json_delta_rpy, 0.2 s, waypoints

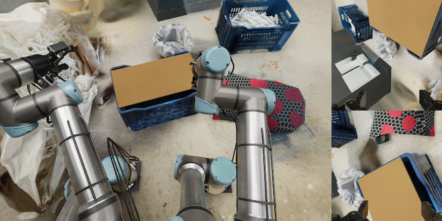R 383 -115 405, 55 6 -83, -83 15 -54, 87. L 339 367 541, 81 -34 -48, -20 61 -77, 88. Camera -159 -7 1038, 48 2 -88, 2 -100 -2

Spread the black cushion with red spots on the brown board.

{"right": {"position": {"x": 67.7, "y": -88.7, "z": -38.9}, "rotation": {"roll": -0.7, "pitch": 6.7, "yaw": -10.6}, "grip": 1.00}, "left": {"position": {"x": 0.2, "y": 0.1, "z": 0.1}, "rotation": {"roll": 0.1, "pitch": 0.0, "yaw": 0.0}}}
